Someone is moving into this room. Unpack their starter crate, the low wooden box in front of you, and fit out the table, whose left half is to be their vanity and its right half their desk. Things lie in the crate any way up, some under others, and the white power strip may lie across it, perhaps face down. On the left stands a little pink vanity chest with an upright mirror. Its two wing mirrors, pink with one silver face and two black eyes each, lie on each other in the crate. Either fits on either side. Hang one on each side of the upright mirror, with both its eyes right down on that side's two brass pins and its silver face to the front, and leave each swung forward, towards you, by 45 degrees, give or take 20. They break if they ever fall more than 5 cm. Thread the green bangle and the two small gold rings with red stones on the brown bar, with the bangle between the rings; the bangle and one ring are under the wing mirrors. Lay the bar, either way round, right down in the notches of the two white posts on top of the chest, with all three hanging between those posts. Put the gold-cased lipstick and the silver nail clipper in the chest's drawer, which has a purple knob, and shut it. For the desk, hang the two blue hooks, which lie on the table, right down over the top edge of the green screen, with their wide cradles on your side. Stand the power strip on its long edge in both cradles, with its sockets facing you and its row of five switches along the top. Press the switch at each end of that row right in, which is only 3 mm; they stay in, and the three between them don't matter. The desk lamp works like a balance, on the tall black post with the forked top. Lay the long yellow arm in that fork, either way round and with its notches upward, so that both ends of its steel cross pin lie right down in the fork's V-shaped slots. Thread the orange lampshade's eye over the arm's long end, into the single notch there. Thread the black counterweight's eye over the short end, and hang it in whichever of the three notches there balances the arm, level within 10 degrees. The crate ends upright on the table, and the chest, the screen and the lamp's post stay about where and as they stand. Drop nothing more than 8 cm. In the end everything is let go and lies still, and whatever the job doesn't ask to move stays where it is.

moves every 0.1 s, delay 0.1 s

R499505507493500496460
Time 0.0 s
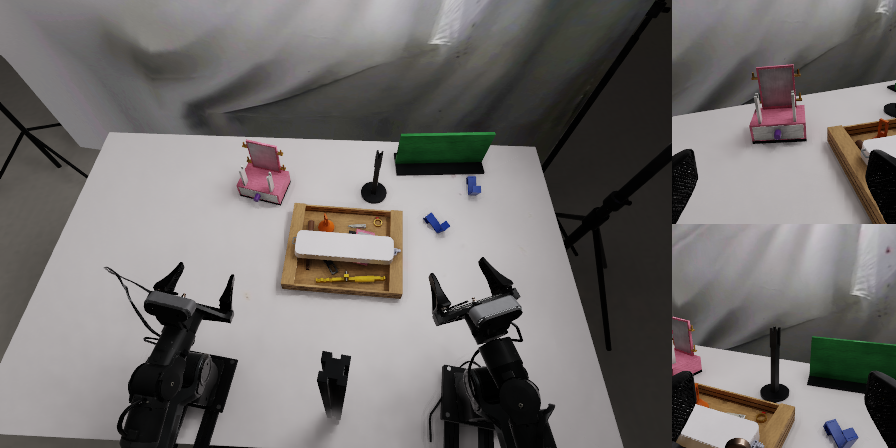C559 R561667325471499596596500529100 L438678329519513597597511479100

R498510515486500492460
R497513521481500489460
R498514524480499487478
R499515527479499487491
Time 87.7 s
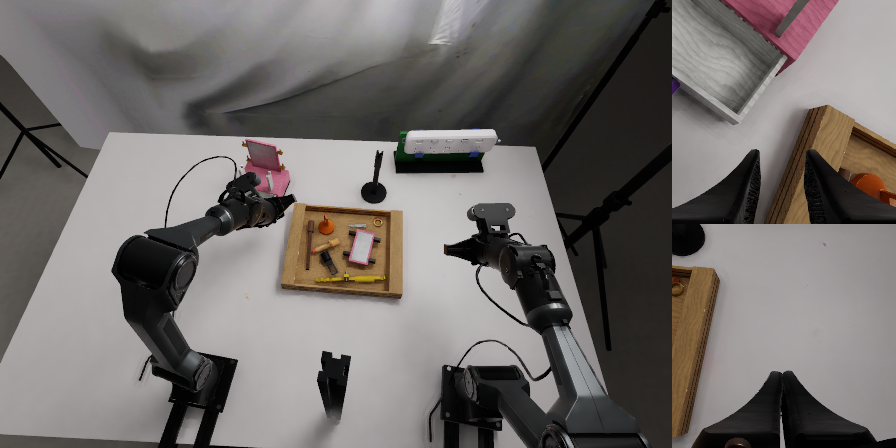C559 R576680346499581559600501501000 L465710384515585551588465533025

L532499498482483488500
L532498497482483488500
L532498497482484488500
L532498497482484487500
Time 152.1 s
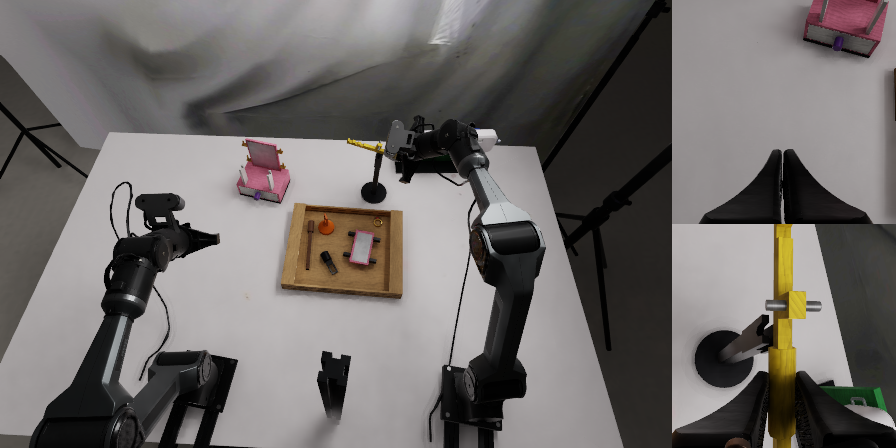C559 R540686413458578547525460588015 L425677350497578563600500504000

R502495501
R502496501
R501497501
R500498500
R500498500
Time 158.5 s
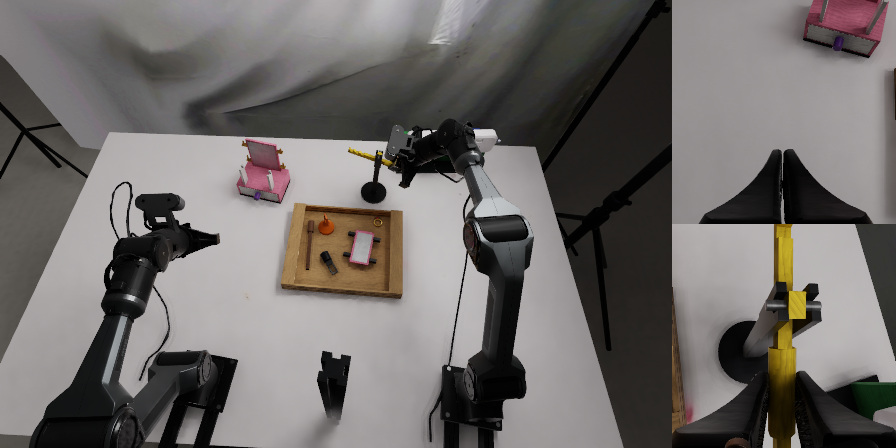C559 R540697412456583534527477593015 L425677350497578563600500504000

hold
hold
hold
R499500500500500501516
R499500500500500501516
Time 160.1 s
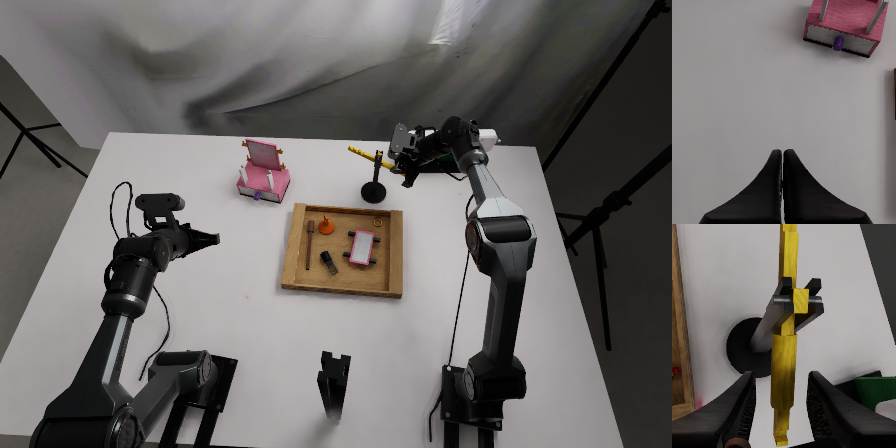C559 R542694410455584532527478594030 L425677350497578563600500504000

R508483495
R507486495502501500500
R497492484499500500500
R488497473496499500500
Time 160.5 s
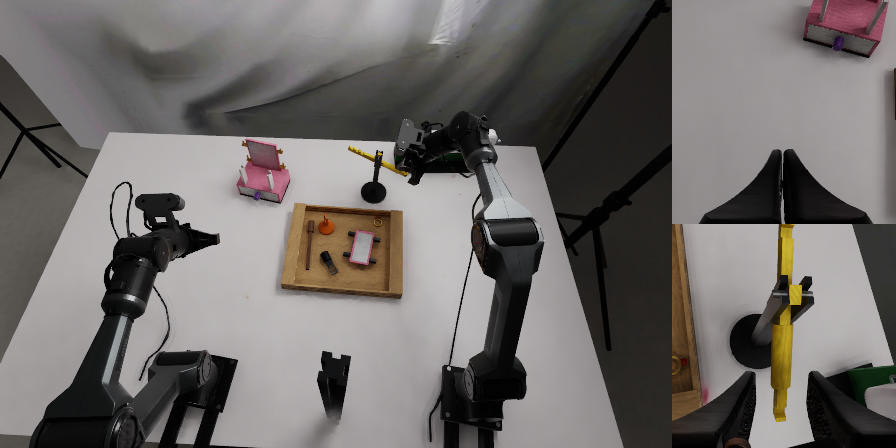C559 R544689408455583532527478594030 L425677350497578563600500504000

R482500470495499501500
R474506472496499501500
R469511476496499501500
R469512480497499501500
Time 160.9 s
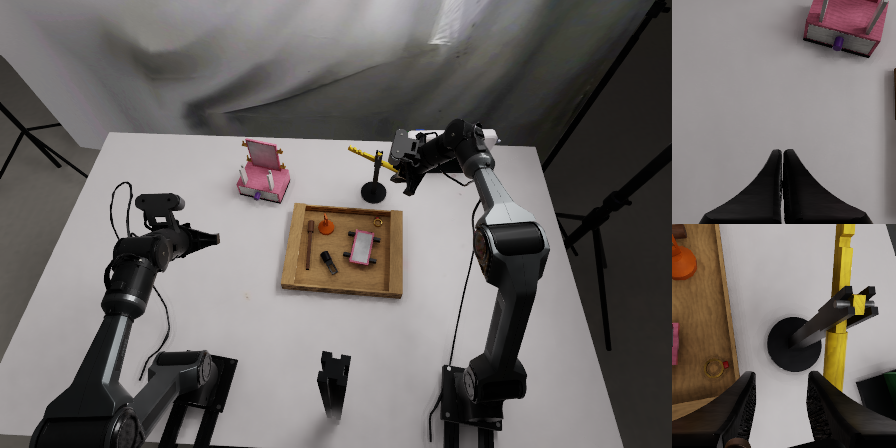C559 R539691399455585526526485595030 L425677350497578563600500504000

R467514482497499501530
R467515483498499501530
R467514485498499501517
R467516485498499501500
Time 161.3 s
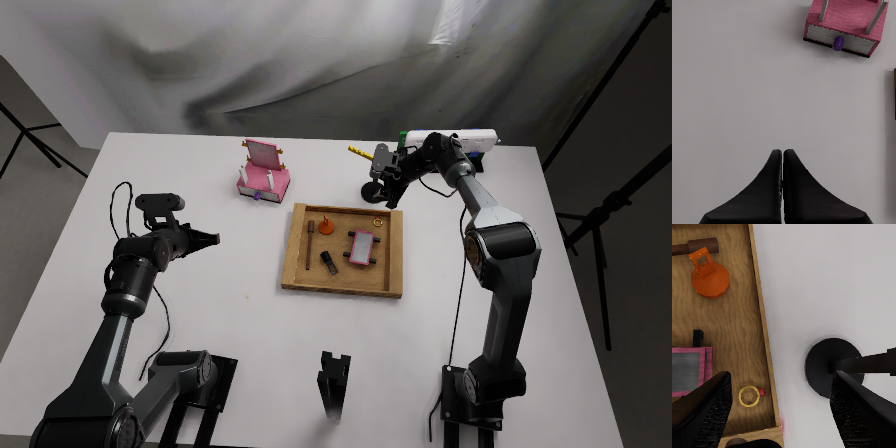C559 R528698393454586520524491597059 L425677350497578563600500504000

R466518485498499502500
R467521486497500502500
R467524486497500501500
R468525487497500501500
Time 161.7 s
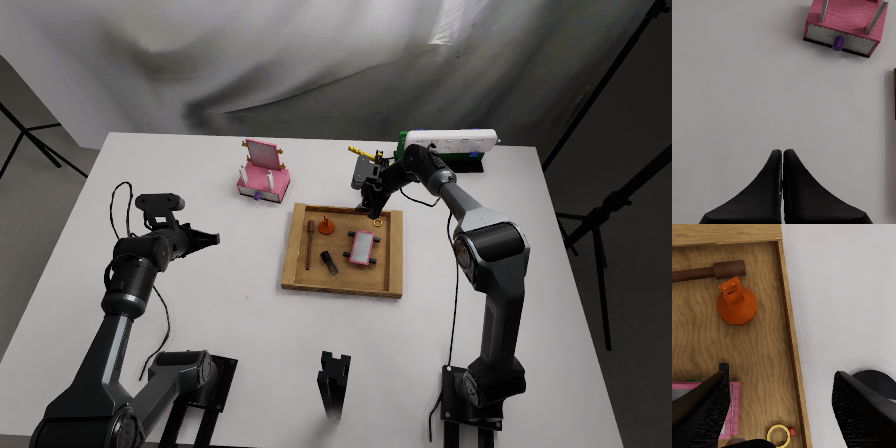C559 R518703388452586517523494597060 L425677350497578563600500504000

R470524488
R479517491498500501500
R483515494
R485514495
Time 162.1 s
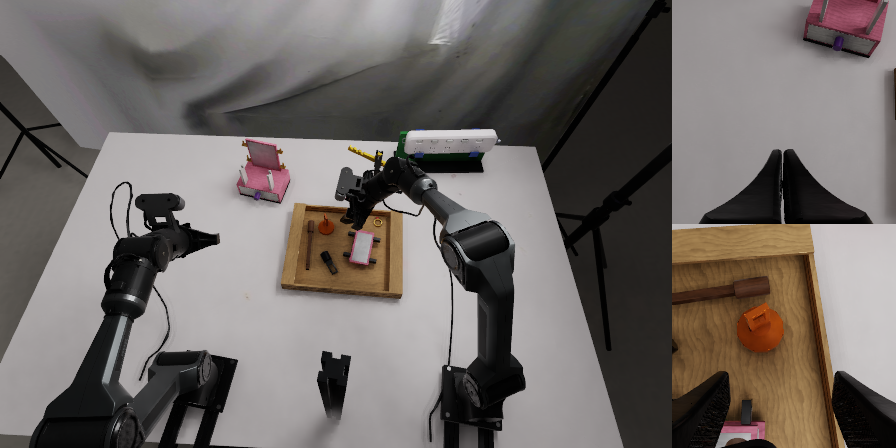C559 R509710384452586513522497598060 L425677350497578563600500504000

R486514496499501500500
R486513495
R488511496
R490508498
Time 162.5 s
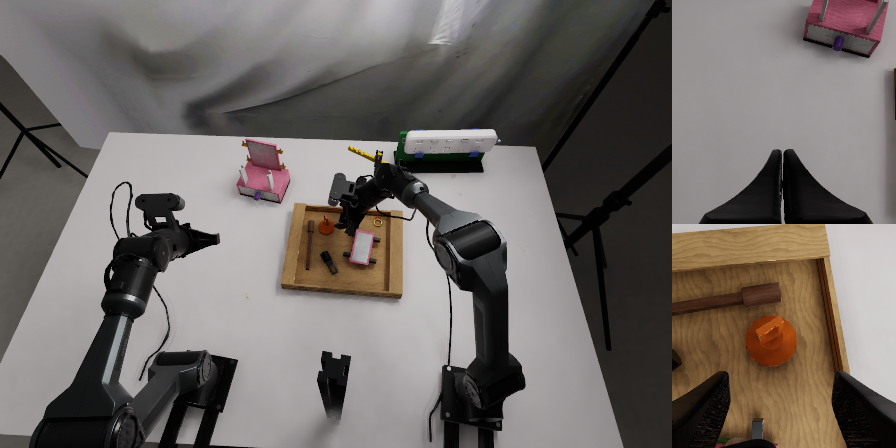C559 R505714383452587512522499598060 L425677350497578563600500504000

R491506499500500501500
R492506499
R492506499
R492505499
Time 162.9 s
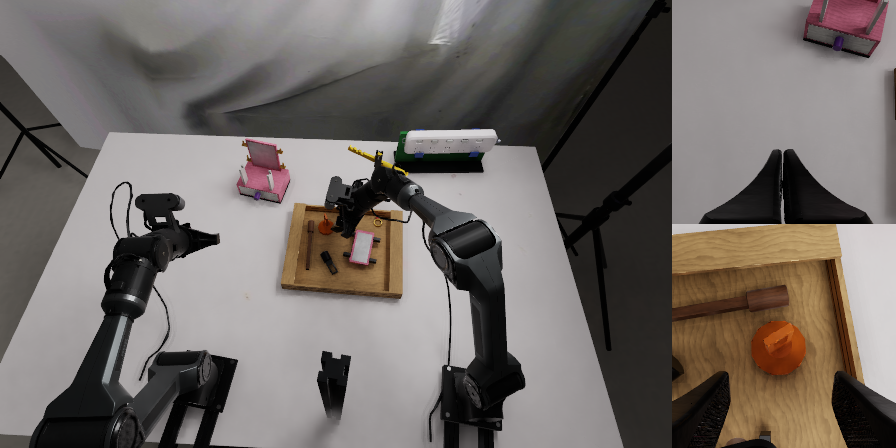C559 R503716382451587511522500597060 L425677350497578563600500504000

R493502500
R495501500
R497500500
R498500501
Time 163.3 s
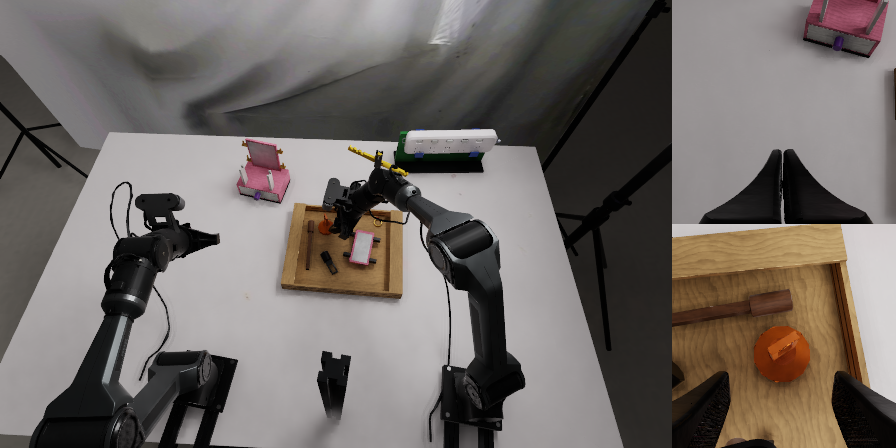C559 R502717382451587511522500597060 L425677350497578563600500504000

R498500501
R498500501
R498500500
hold
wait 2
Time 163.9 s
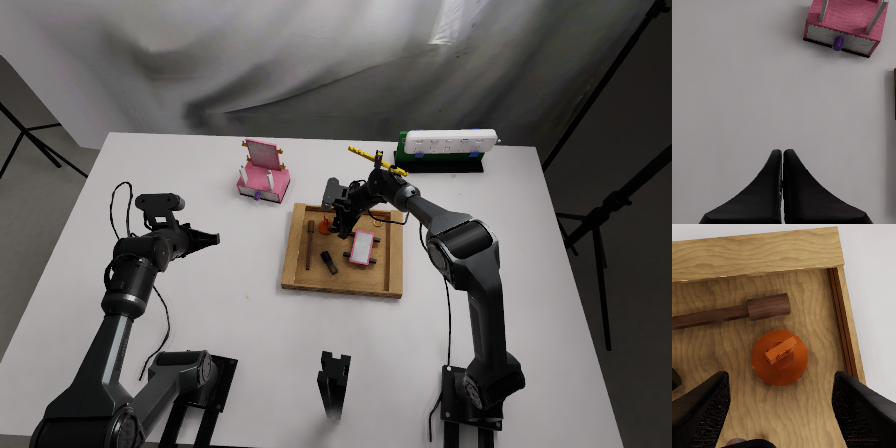C559 R501717382451586512522499597060 L425677350497578563600500504000

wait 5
R495508501500498500500
R490515502500497500500
R488519503500496500500
R489516504500496500500
